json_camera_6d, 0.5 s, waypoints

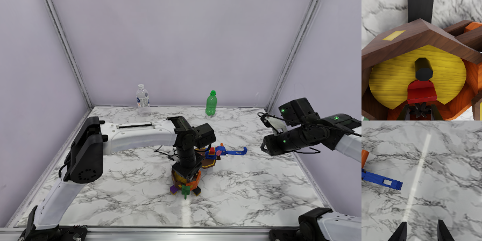R 314 97 628, -15 32 94, 96 -17 21, 30. L 39 211 656, 15 76 63, 69 -54 48, 25. Camera 659, 1 -77 -64
{"right": {"position": [0.314, 0.097, 0.628], "rotation": [-0.227, -0.931, 0.286, 0.963, -0.171, 0.209], "gripper": 0.030}, "left": {"position": [0.039, 0.211, 0.656], "rotation": [-0.707, -0.359, 0.610, 0.691, -0.537, 0.484], "gripper": 0.025}}

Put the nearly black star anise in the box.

{"right": {"position": [0.314, 0.098, 0.629], "rotation": [-0.232, -0.930, 0.284, 0.961, -0.173, 0.218], "gripper": 0.030}, "left": {"position": [0.039, 0.207, 0.653], "rotation": [-0.697, -0.370, 0.614, 0.698, -0.543, 0.467], "gripper": 0.022}}
